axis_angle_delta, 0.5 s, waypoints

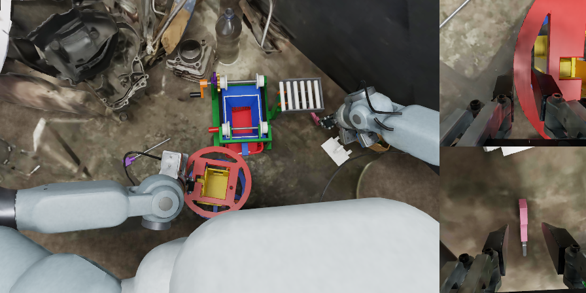R 411 -328 72, 24 9 -97, -36 93 0, 35. L 243 141 203, 26 -7 -96, -25 -97 0, 17. Camera 104 48 1194, 22 -2 -98, -9 -100 0

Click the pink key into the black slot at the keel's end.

right position: 0.0 0.0 0.0; rotation: -0.47 0.05 -0.88 0.1; gripper: 3.6
left position: -0.3 -0.1 -1.2; rotation: 0.08 0.05 1.00 0.5; gripper: 0.0
